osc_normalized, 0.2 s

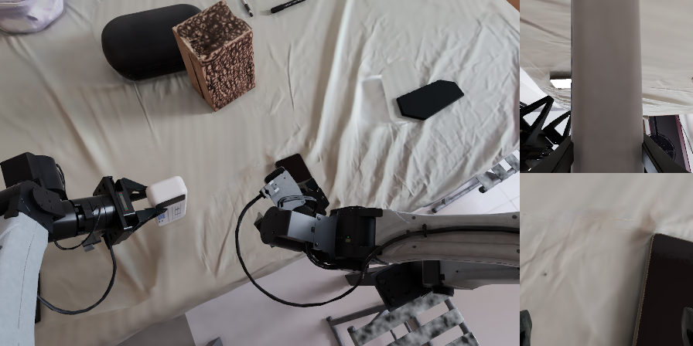R 252 -51 96, 65 8 -76, 23 -97 10, 97. L 334 176 162, 7 -72 -69, 100 6 5, 38. Camera 119 56 708, 32 -14 -94, -41 -91 0

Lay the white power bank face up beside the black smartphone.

[-0.023, 0.133, 0.026, 0.025, -0.224, 0.055, -1.00, 0.010, -0.061, 0.013, -0.082, 0.016, 0.038, 1.00]
